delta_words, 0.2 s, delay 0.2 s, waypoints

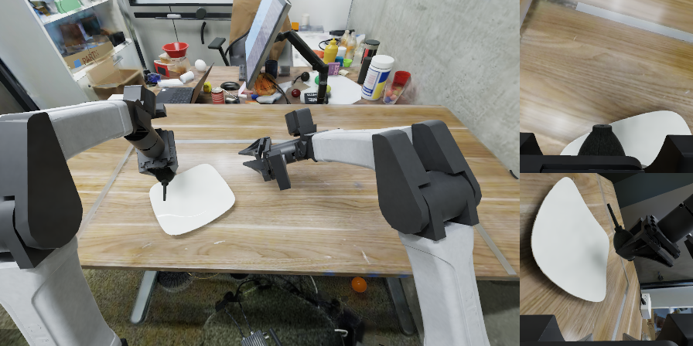R -49 449 486, -95 32 0, -31 -90 31, 33. L -268 467 442, -11 88 47, 97 -1 25, 43. Camera 542, -1 73 69, 100 1 0

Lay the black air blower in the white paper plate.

R left 1 tipaway 0 close 1 L right 47 down 11 near 22 tipaway 1 ccw 1 tipleft 1 close 4
